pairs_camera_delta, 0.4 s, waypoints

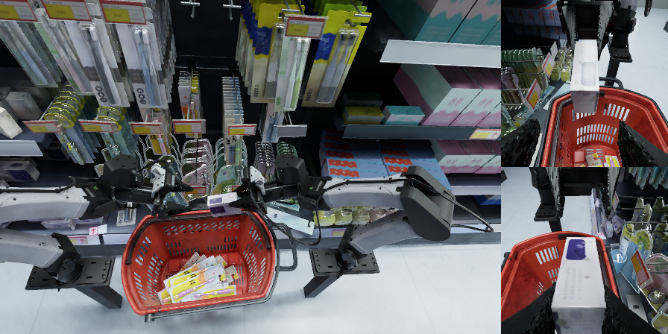R -49 93 777, -96 22 17, -6 -76 64, 32. L -176 90 762, 92 17 34, 9 78 -62, 65. Camera 804, 9 -60 -79

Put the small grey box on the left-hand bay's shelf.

R: position x=-1 y=-9 z=-14 rotation rx=+2.0 ry=-2.9 rz=+1.0 grip=-11 | L: position x=+1 y=-2 z=-3 rotation rx=+0.8 ry=+0.6 rz=-0.3 grip=-1
